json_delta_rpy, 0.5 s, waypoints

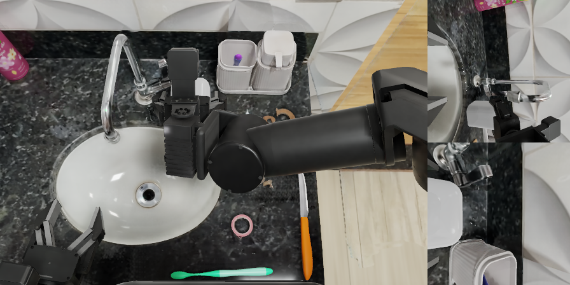R 491 52 77, 71 1 -70, 1 -100 0, 95. L 256 233 117, 95 -14 -27, -15 -99 -3, 65. Camera 157 2 757, 33 0 -94, 1 -100 0

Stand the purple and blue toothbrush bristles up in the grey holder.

{"right": {"position": {"x": -37.6, "y": -6.2, "z": 36.8}, "rotation": {"roll": 0.3, "pitch": -0.3, "yaw": 0.5}, "grip": 0.90}, "left": {"position": {"x": -1.2, "y": -2.4, "z": -1.1}, "rotation": {"roll": 0.3, "pitch": 0.0, "yaw": -0.8}, "grip": 0.38}}
